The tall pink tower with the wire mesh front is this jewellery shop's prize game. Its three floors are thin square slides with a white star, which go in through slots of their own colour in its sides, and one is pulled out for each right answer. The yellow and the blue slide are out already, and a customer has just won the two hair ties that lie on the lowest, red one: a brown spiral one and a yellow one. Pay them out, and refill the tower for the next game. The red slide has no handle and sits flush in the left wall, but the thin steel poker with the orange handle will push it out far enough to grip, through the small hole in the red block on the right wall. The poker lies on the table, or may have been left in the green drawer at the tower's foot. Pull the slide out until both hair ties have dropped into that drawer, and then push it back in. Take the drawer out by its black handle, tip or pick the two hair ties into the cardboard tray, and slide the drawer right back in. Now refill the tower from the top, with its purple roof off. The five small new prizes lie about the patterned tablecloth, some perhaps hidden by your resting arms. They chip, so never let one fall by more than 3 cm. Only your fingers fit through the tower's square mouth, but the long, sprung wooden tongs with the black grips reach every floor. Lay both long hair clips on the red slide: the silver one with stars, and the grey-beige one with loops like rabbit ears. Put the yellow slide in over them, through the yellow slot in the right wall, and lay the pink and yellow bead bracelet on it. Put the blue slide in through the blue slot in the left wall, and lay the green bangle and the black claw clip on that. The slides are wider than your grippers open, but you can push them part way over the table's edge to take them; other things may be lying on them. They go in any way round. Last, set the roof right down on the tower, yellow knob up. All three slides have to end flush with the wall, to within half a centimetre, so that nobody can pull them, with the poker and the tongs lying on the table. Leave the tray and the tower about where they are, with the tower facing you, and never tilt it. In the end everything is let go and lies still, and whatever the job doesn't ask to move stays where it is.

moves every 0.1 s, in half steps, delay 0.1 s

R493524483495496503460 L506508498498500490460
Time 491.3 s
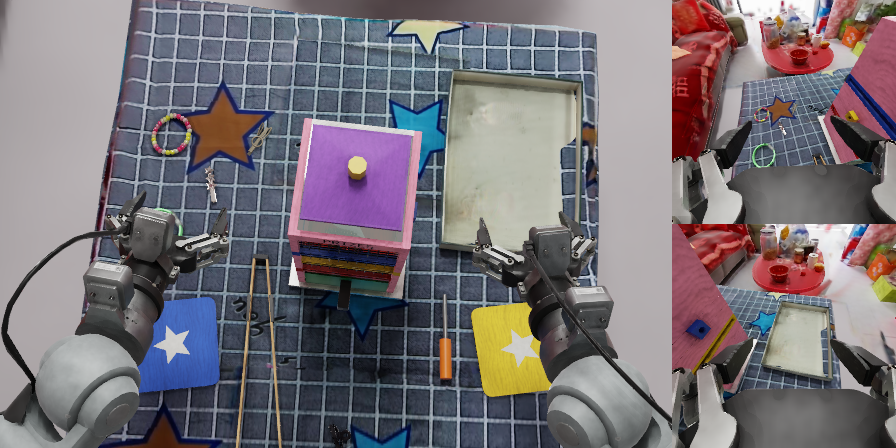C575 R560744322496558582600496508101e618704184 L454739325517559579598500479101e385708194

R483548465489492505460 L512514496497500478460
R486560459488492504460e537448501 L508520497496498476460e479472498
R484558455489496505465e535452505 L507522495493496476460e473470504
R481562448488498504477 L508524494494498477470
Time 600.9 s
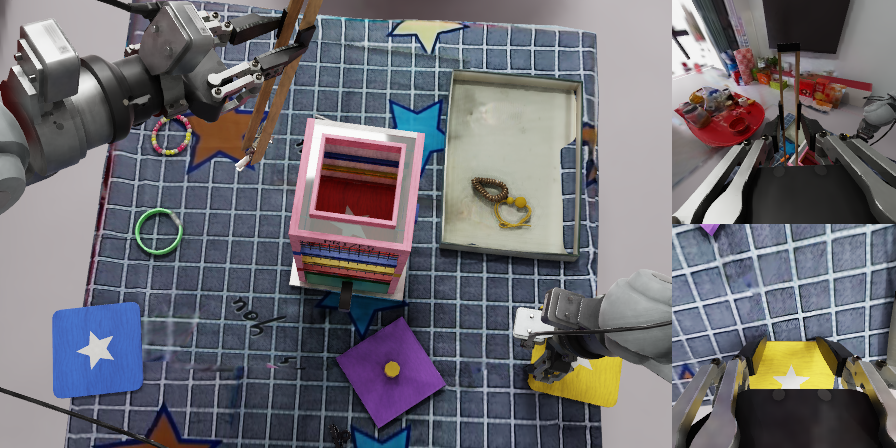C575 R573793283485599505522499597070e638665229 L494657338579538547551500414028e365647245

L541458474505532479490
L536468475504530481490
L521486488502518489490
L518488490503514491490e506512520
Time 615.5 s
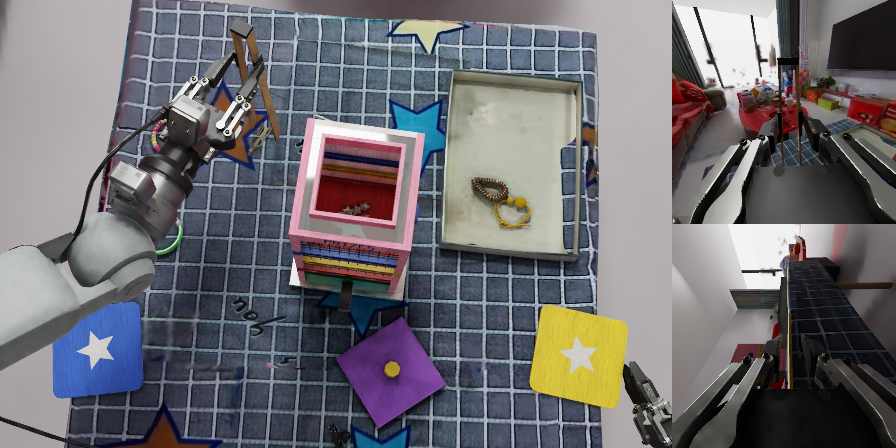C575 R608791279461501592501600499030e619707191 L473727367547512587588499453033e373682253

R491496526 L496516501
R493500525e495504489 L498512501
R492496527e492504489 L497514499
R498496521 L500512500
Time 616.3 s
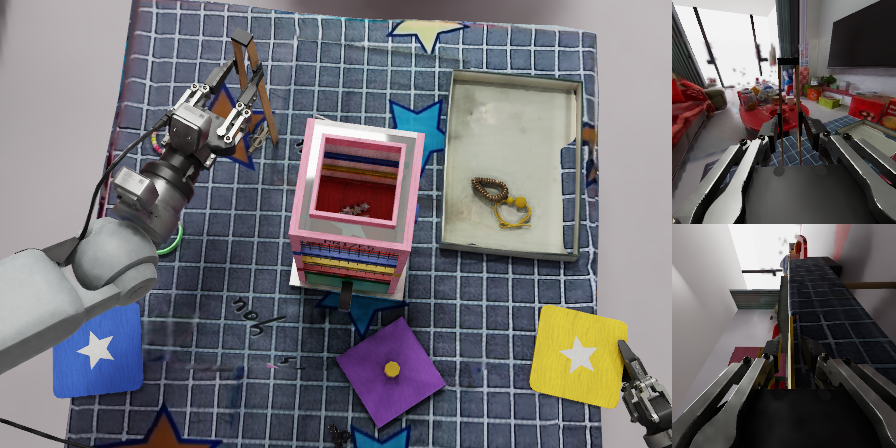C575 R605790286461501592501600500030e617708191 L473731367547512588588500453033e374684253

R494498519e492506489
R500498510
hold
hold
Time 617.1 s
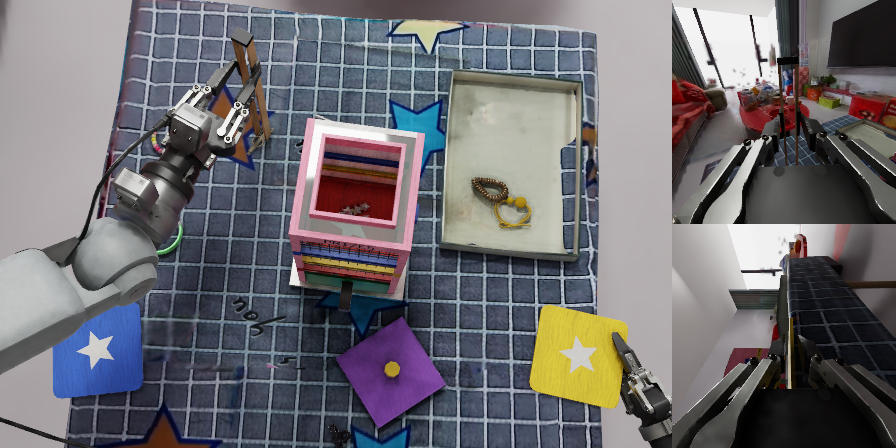C575 R604790289461501592501600499012e616709190 L473731367547512588588501453028e374684253

L497500499500500500473
L497500499500500500473
L500500500
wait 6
R498466504 L499466498
R493432507 L499430498
R466420531501496502497 L509392492501508502490
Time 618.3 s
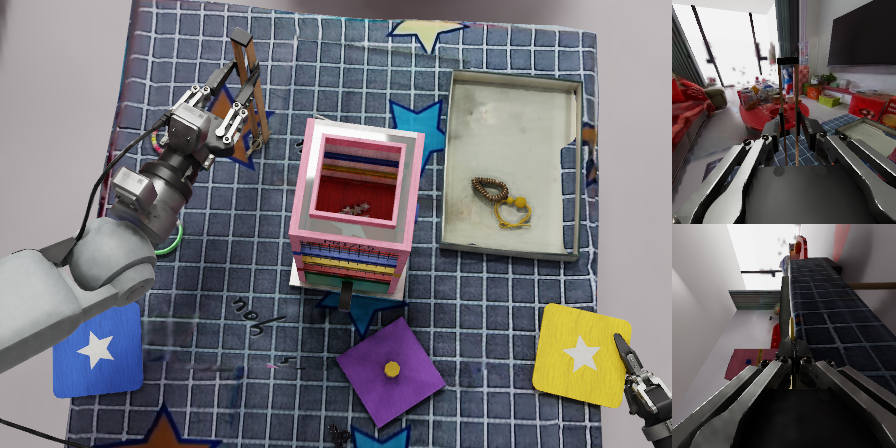C575 R605786289462502593502600499004e619705189 L472729367547514587588501453028e373682252

R434428553 L519380482501514502490
R431440555e512476489 L520390479504514502490
R442454546501496502497e503488491 L521408478504514502490
R449462543 L520418479502512503490
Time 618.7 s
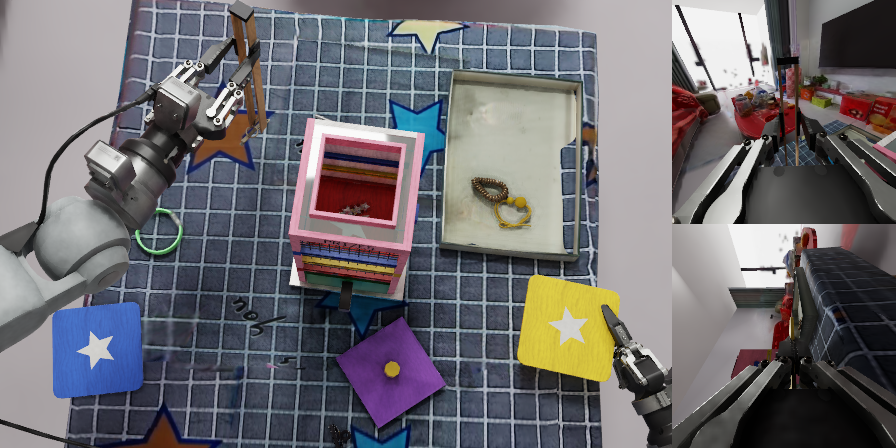C575 R594774299460502592502600499004e625696187 L475708363555516582583502444028e368672247

R464470532 L512438486501508502490e490488482
R464470532502498503497 L514438485503510501490e493490483
R460470540501496502497 L513434481501510502490
R454460549 L515420480502512503490
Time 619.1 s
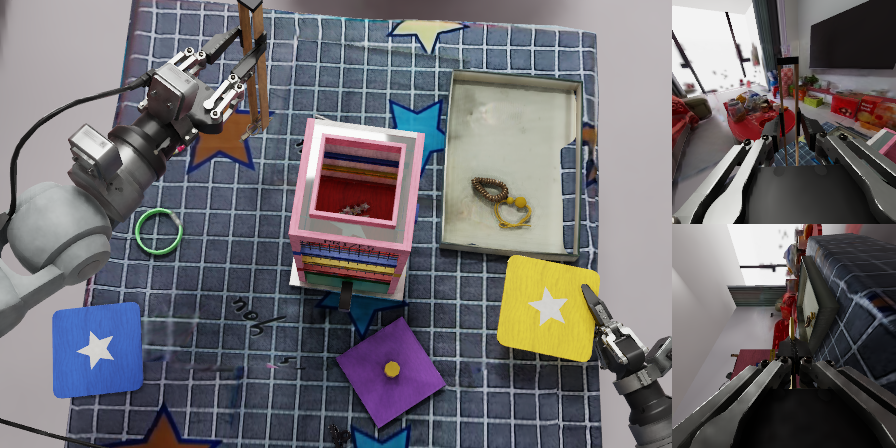C575 R586769306458502591501600498004e625695187 L478697360560517578579504439028e366668244

R467468537 L514436485502510503490
R464468535 L511438488502508503490
R458468541500498500497 L516432481502512503490
R451458549 L517416479504512502490
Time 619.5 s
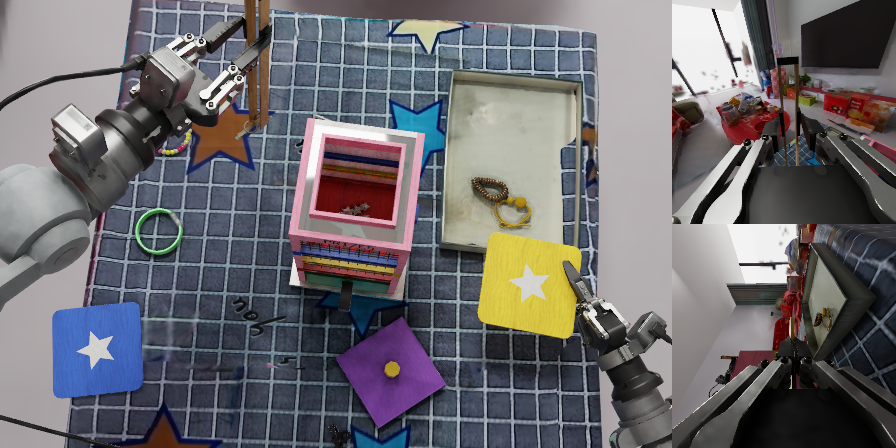C575 R580765312458502591502600498004e626695188 L480687357564519574575505434028e365665242

R466466536 L510440486503508501490
R464468532 L513440484504510502490
R457470537503498501497 L515436480501512504490
R449462543 L517416479502512503490
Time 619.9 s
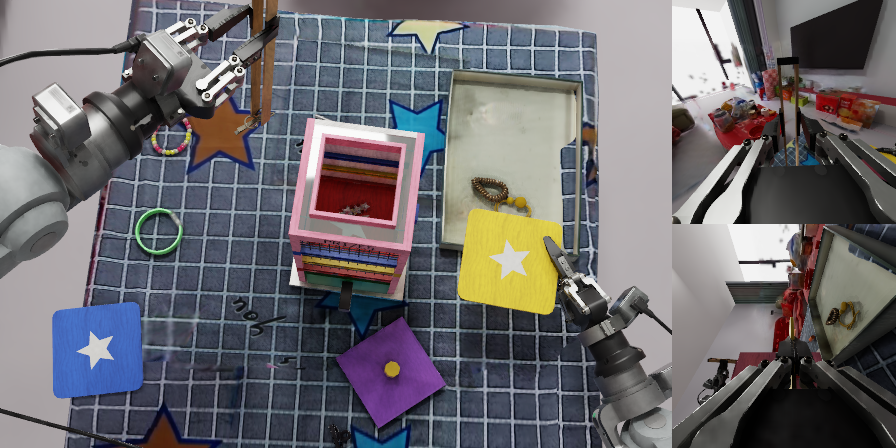C575 R571758320457502590502600499004e625696190 L484674352570521568568507427028e364662240

R463474531 L511438485503508501490
R459482519501498502497 L515440483503512501490
R453492516 L519440475501516502490
R443488516e478532496 L519422475503516501490
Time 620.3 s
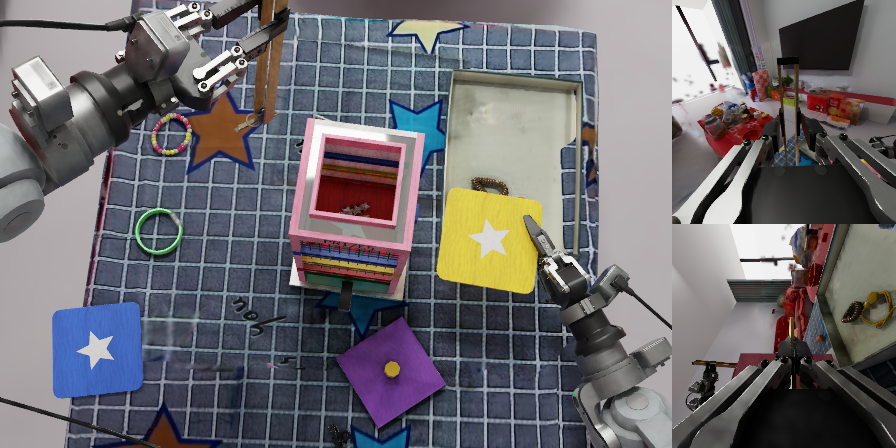C575 R565756325456501590502600499004e624699192 L487664349575523562562507422028e364660241

R459490511e482524495 L515446483503510501490
R483490507 L517446479504512499490e505506514
R496494505 L526446465500520500490e505508518
R497496502 L530436462501522497490
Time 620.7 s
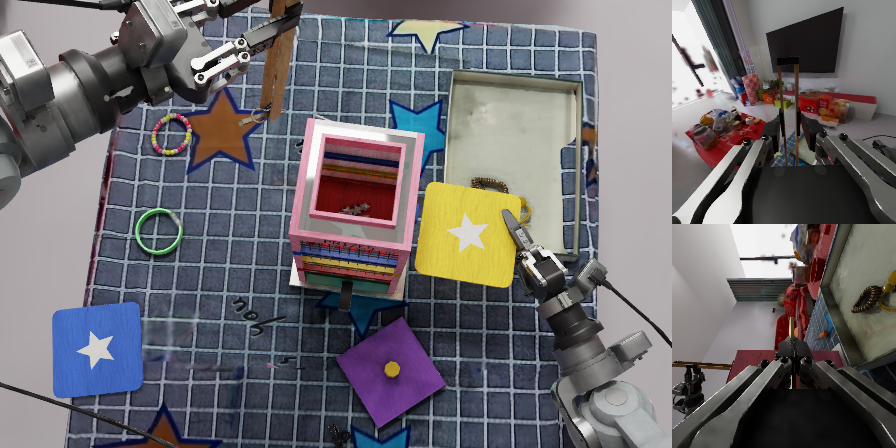C575 R559755326456501590502600500004e622703191 L491654343581523554553507416028e365660243

R497496502 L517456479501514497490
R497496502 L523468470501518494490
R497496502 L536474453500528493490
R497496502 L533474460500524493490
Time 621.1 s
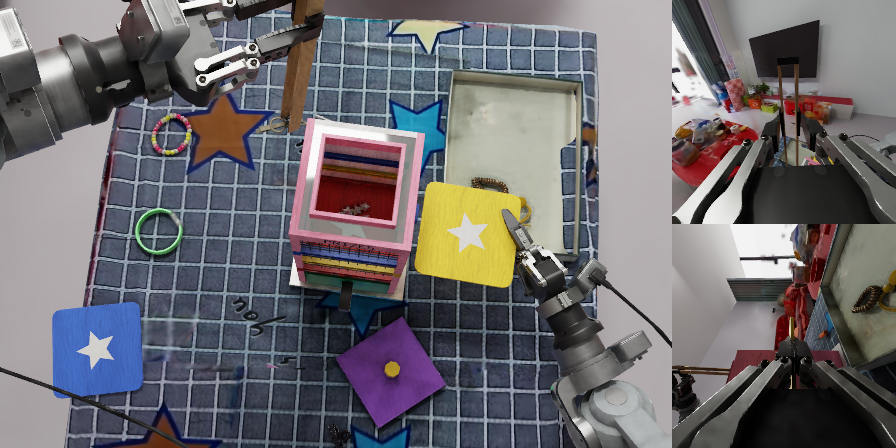C575 R558755326456501590501600500004e622703191 L497646334590521537537505407028e366660247

R498496501 L528484463500520493490
L532490458499524491490
L531498461497522492490
L520500479498512494490
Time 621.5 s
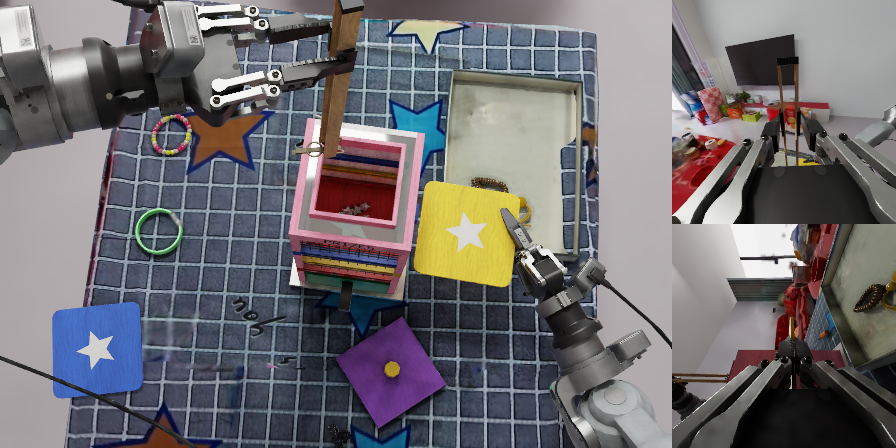C575 R558754326456501590501600500004e622703191 L503644328596517524524502403028e367661250

L513508484499508496490
L511514485501508497490
L510516486499508498490
L509512489499506498490
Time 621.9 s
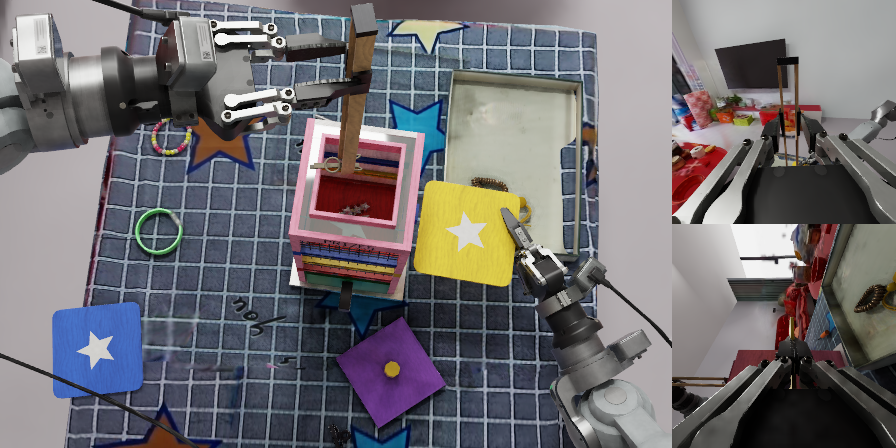C575 R558754327456501590501600500004e622703191 L506647324598514517517501401028e368663252

L507510493501506497490
L508508490501506497490
L506510491499504498490
L508508490499506498490
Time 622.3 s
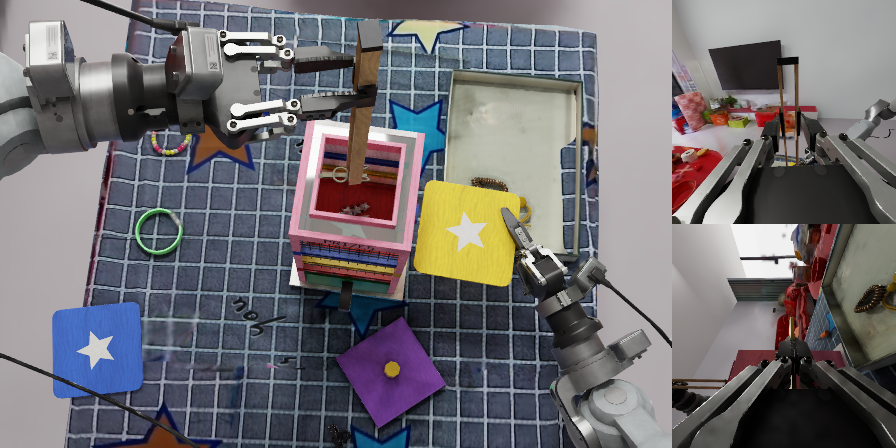C575 R558754327456501590501600500004e622703191 L507649323598513514514500401028e369664253

L506506491
hold
hold
hold
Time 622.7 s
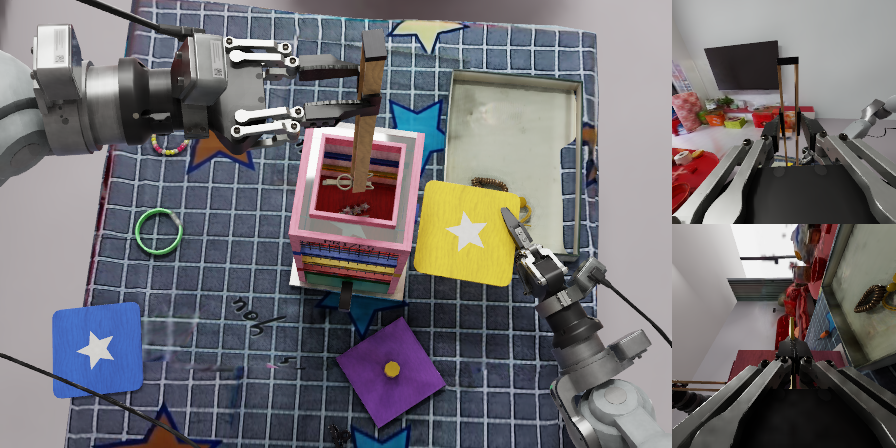C575 R558754327456501590501600500004e622703191 L508650321599513512512500401028e369665253

hold
L502528499
L500558500
L499552498
L499552498
L501562497500498500490
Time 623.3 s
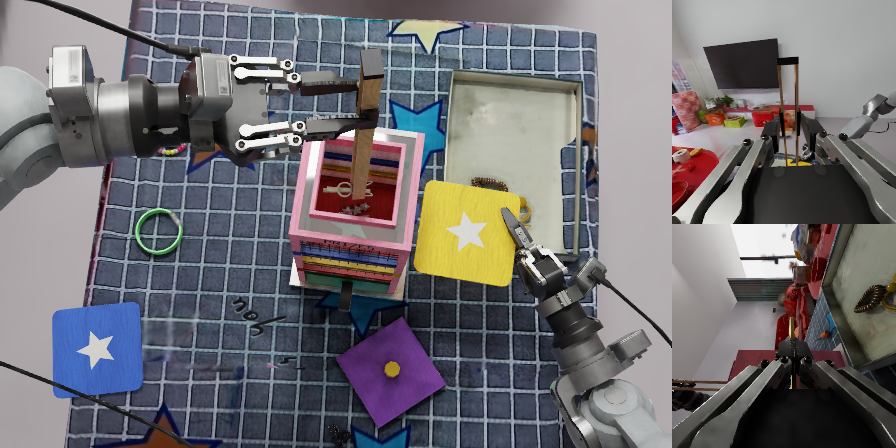C575 R558754327456501590501600500004e622703191 L508659322599512512512501401028e369666252

L501552497
L504550495
L506560498
L505552497
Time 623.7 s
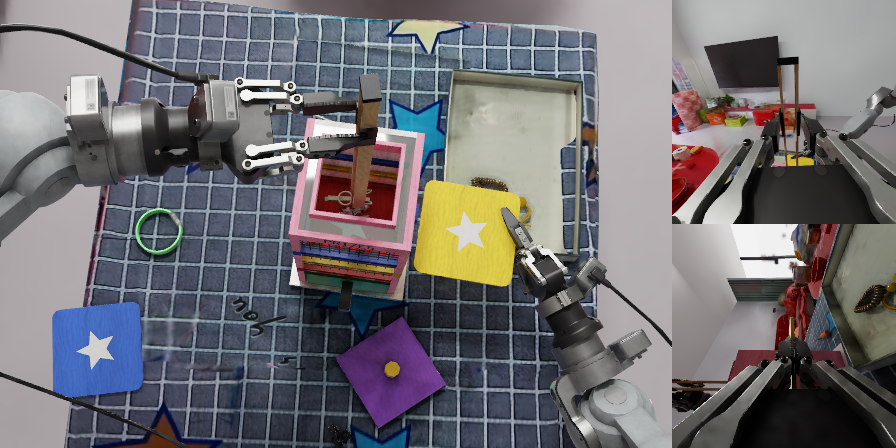C575 R558754327456501590501600500004e622703191 L508671321598513512512501401028e369669250

L506550498
L507560500e507530500
L506550498e506526498
L504546499
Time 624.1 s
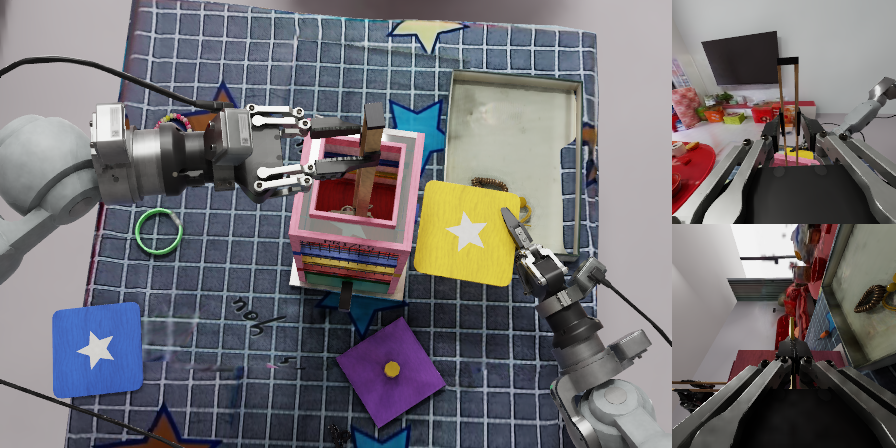C575 R558754327456501590501600500004e622703191 L510682320598513512512500401028e369672250

L506556501
L504550499
L504544499
L506544501
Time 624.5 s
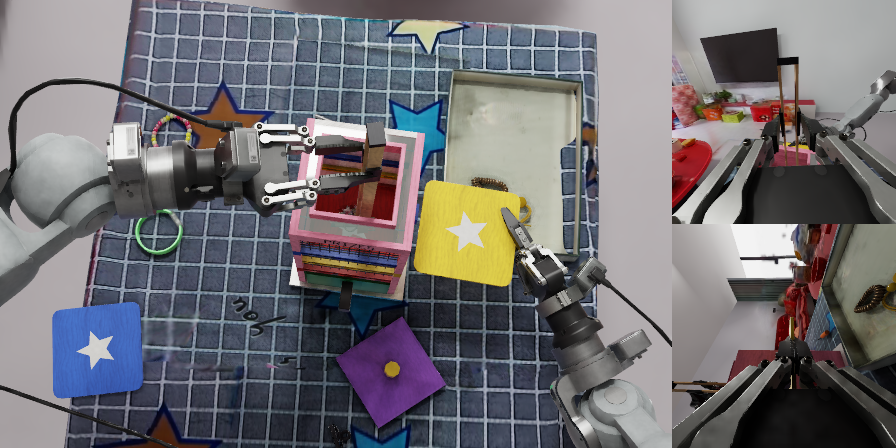C575 R558754327456501590501600500004e622703191 L510690320598513512512500401028e370675250

L506550498
L503530501
L501524502
L501522502
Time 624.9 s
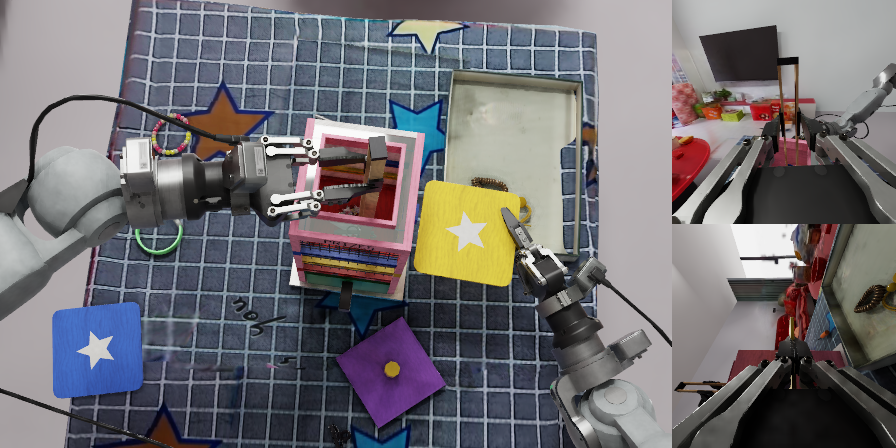C575 R558754327456501590501600500004e622703191 L511698320598513512512501401028e371678251

L503524501
L501518502
L501514502
L501512502
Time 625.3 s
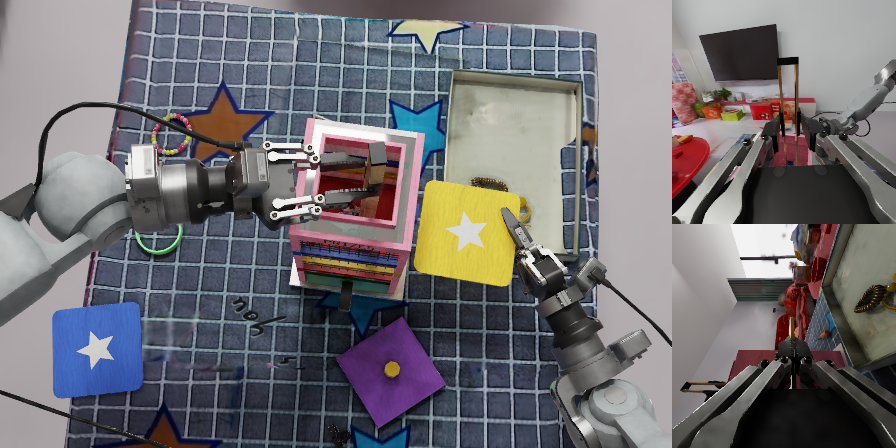C575 R558754327456501590501600500004e622703191 L511702320598513512512500401028e372679251

L501514502
L501514502
L500512500
L500504500
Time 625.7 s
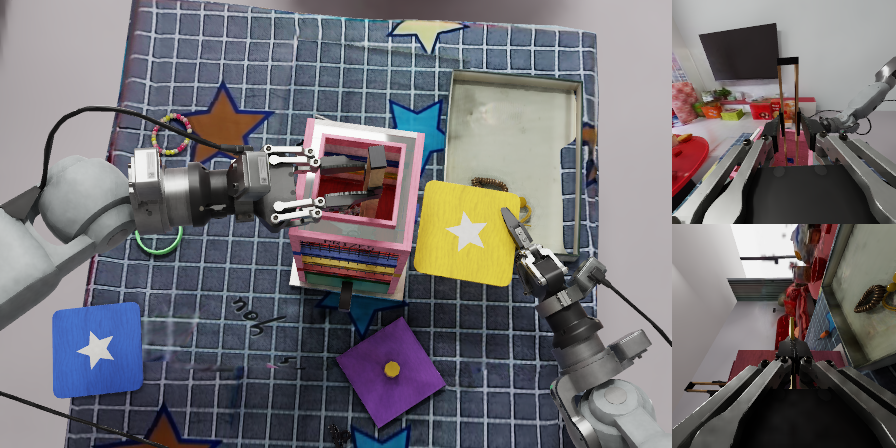C575 R558754327456501590501600500004e622703191 L511705320598513512512500401028e372680251

hold
hold
hold
L501500502500500500514
hold
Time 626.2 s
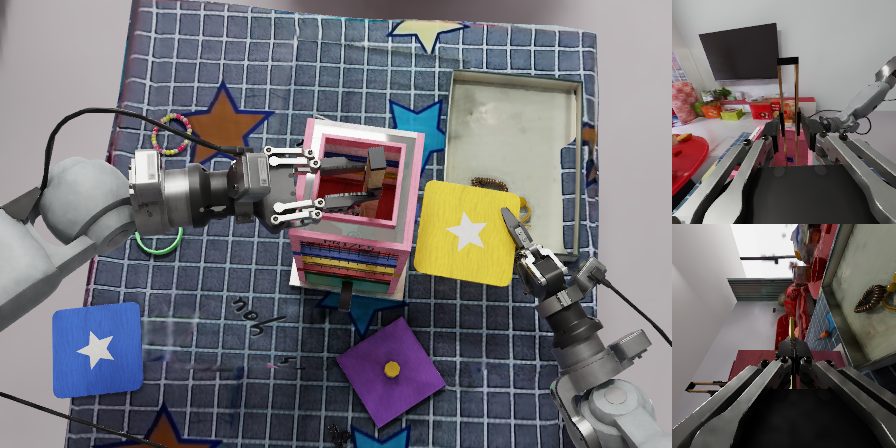C575 R558754327456501590501600500004e622703191 L511705320598513512512500401028e372680251

hold
L500500500500500500492
L500500500500500500490
L500500500500500500493
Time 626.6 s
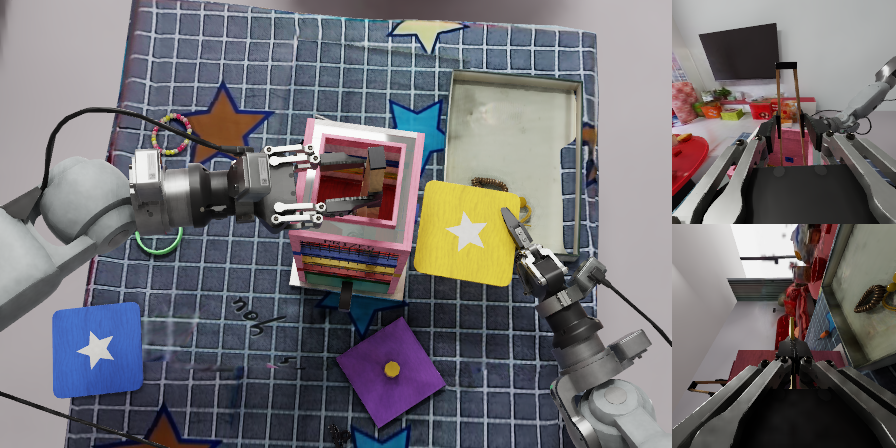C575 R558754327456501590501600500004e622703191 L511705320598513512512500401036e372680251

hold
L500500500
L500500500
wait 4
L499468503
L501436504
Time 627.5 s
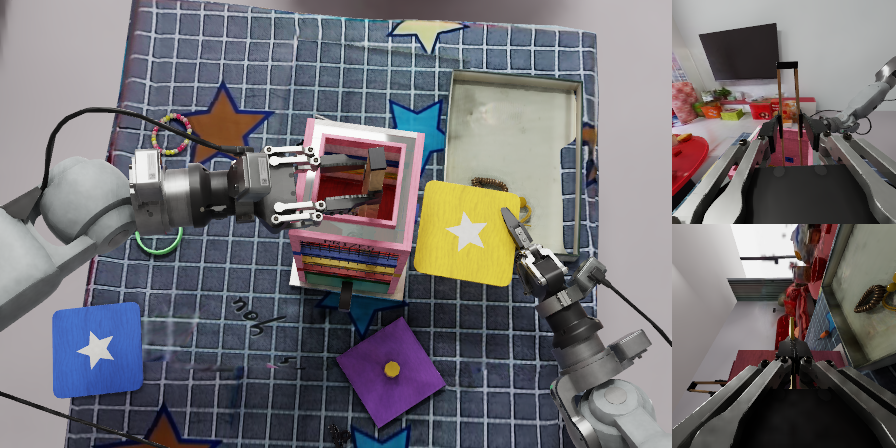C575 R558754327456501590501600500004e622703191 L511704320598513512512499401034e372679251

L500408507
L502402506
L501398509
L501398509
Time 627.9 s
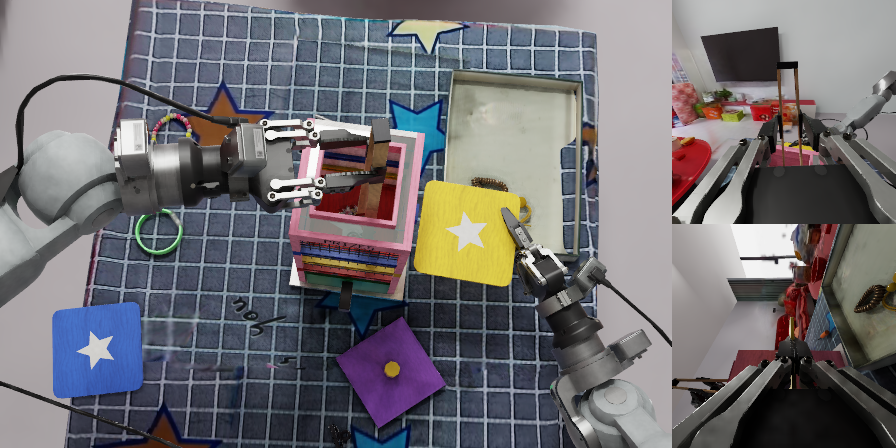C575 R558754327456501590501600500004e622703191 L512688322598513512513499401034e371676252

L500396507
L502394506e504492512
L501386502e505494514
L502378499
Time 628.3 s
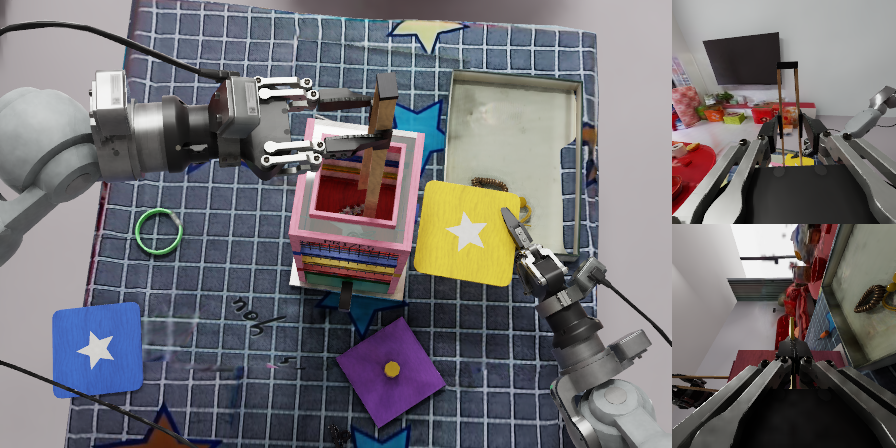C575 R558754327456501590501600500004e622703191 L512665323598514512513498401034e371672254

L486386507503498498500
L471396518503496498500
L451442531503492501500
L439478538503490501500
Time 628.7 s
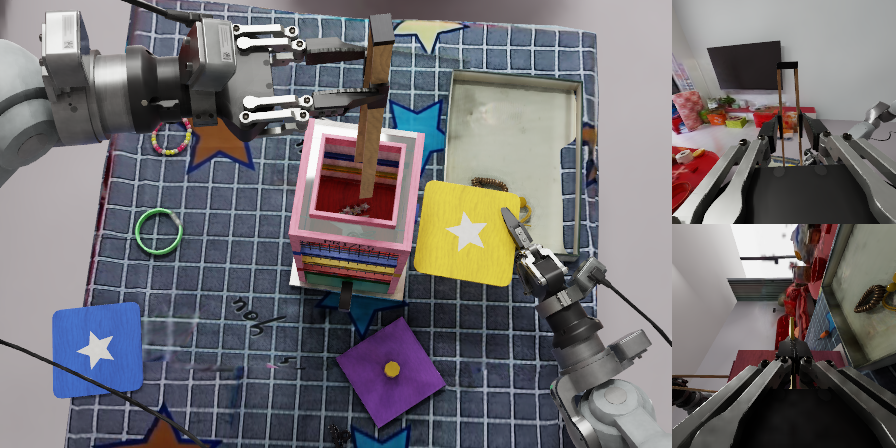C575 R558754327456501590501600500004e622703191 L507647326598512515515500401034e371668255

L434502541500488500500
L455502529502492499500
L458510527500494500500
L448518531500492500500
